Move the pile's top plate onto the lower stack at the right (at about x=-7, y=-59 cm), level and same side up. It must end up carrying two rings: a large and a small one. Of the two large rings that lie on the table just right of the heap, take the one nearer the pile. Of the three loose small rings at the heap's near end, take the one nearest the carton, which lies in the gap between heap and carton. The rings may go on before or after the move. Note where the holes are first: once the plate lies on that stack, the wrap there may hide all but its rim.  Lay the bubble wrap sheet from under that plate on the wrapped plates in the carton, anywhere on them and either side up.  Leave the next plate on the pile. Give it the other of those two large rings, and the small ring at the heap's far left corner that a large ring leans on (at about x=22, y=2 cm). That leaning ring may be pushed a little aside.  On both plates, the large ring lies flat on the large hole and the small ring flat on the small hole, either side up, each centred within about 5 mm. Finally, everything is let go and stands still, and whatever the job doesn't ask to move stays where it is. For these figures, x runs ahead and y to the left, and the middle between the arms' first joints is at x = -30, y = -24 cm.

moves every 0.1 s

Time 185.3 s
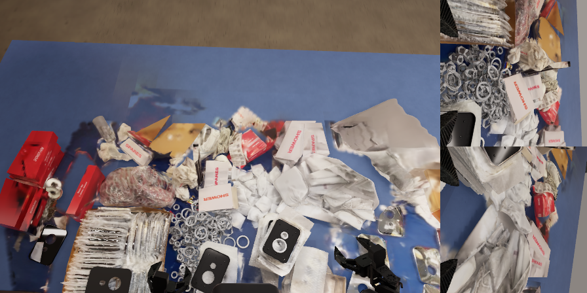C561 R626824325473559576594499535095e588781211 L460828306516559579598500481095e443755175

R498490500500498499460 L500501500498503502460
R496480500499495498460 L500501500496505504460
R484479502499491495460e522490489 L499499502496508505460e463502511
R472484503499489493460e524488486 L499501502495509506463e456501514
R469490500498488494460 L498502501496509507479
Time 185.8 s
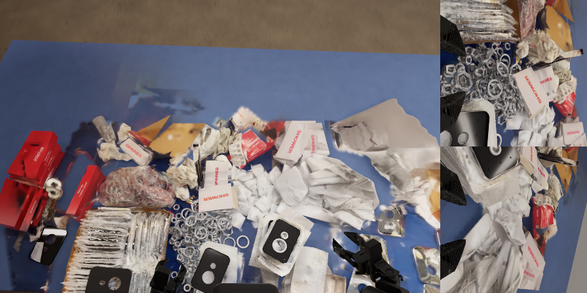C561 R619816326468562572589494546044e594779208 L460830304519567572595506470049e432756180

R467495501498491496469 L500502502496508505489
R464499502498493496481 L500506500495508505500
R461500503499492496492e509494494 L499505502496508506500
R474500502500495498500e512493494 L500503502498506504500
R475503500499495498500 L501505501497506503500
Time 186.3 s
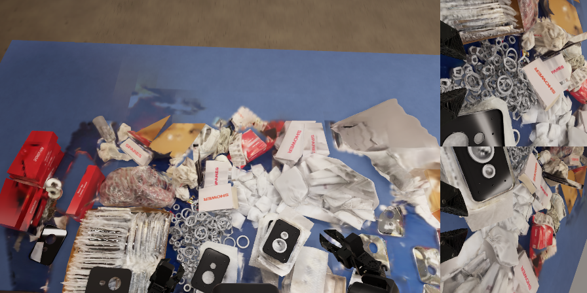C561 R604816328463565566583490555019e597777206 L459833304521574564590511458042e423758186

R468505501498494497500 L499511499495507504500
R462504503499492496500 L498512500495508505500
R475501503500495498500 L499508500497505504500
R475501503500495498500 L499507500497506504500
R469503504499494496500e511497507 L500510498496507505500e481501518
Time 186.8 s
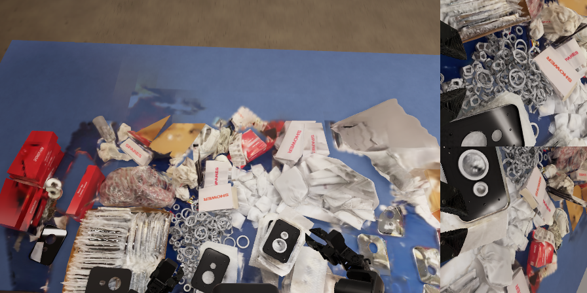C561 R589818330461569561577488563019e598777207 L458838303522580556584514447042e416760194

R461503504499492496500e512498510 L498512499495508506500
R474501503500493497500 L500508499497506503500
R475501503500494498500 L500506501497506503500
R470503504499494496500 L499508498495507505500
R462502505499492496500 L499507501495508506500
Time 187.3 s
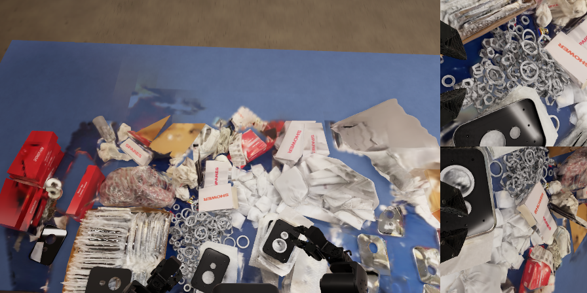C561 R574820331458573555568485572019e601777212 L458843301521586546575516436042e409761203

R473499504500494498500 L500504502497506503500
R474500504500494498500 L500505502497506503500
R469503504500493496500 L499508499496507505500
R462503505500492496500 L499508499495508506500
R475501504500495498500 L500505500497506504500
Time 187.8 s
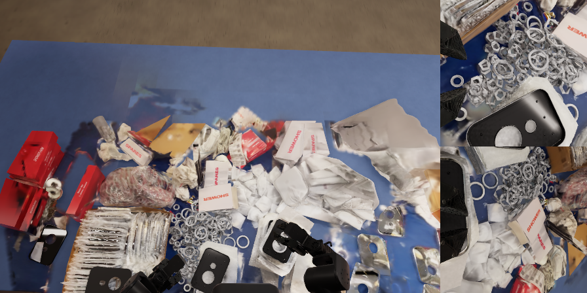C561 R559821333456575549559483579019e602778221 L457846301519591538566516427042e404762214

R475501504500494498500 L499505502497506503500
R470503504499493496500 L499508499495507504500
R462503504499492496500 L498508501495508506500
R474500504500494497500 L500504502497506504500
R474501504500494498500 L499504502498505504500
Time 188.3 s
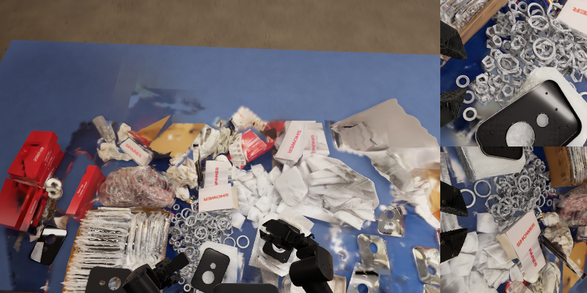C561 R545823335455578543549481585019e601779231 L457849300516594529557515419042e401762225

R470504505499493497500 L498508499496507505500
R462505504499492496500 L499509499495508505500
R474501504500495497500 L498505502497506504500
R474505503500493498500 L498505502497506504500
R472512504499492496500 L498507500495507505500
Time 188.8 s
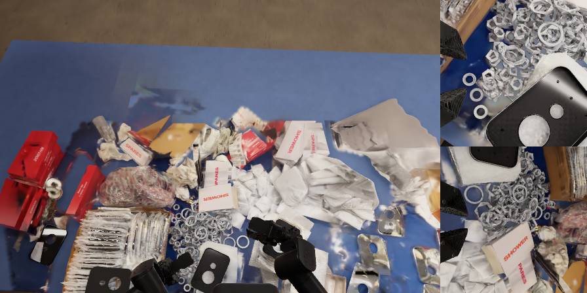C561 R531826337455582537538480590019e597780242 L456853299512597520546513412042e400762235

R466515504499490495500 L498508501495508506500
R477508504500493497500 L499504503498505504500
R482514503499493497500 L498505502497506504500
R481524503499492495500 L497508500495507505500
R477529502498490495500 L497508502495508506500
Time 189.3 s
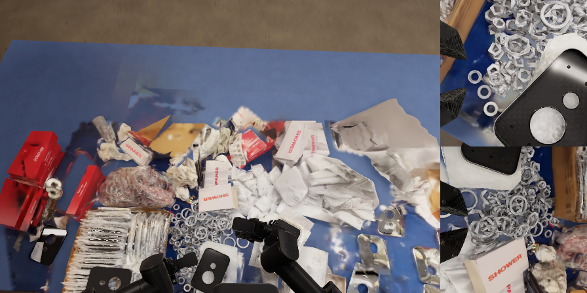C561 R520836339457586528523480595019e592780251 L455857298505599511534509406042e400761246

R485517503499493497500 L499504503498505504500
R491520503499494497500 L499505503498506504500
R492529502499493496500 L499508500495507505500
R492536500499492495500 L499508501495508505500
R495522501499494497500 L500504504498506503500
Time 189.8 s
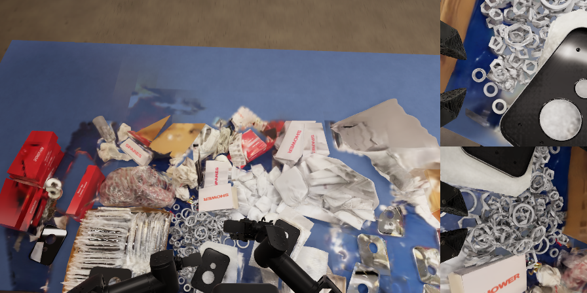C561 R515849339459589521509481598019e587779257 L455860298498600504523504403042e403761256

R498523500499495498500 L500506502497506504500
R499530501499494497500 L500509501495507505500
R500538499498493496500e494495516 L500510502495508505500
R499524501499495497500e497494514 L499506504498505503500
R502519503500497497500 L499512502
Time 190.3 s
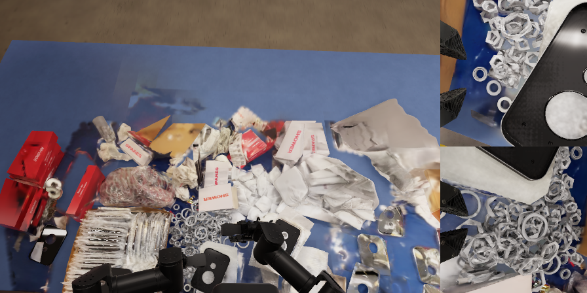C561 R515863339462591515499483599019e585778262 L454865298492600499513500401042e406761264

R499520502500497498500 L499518500
R500522499500497499500 L498520498
R500517500500498499500 L499517498
R501514500 L499513499
R498510501500499500500 L500511498
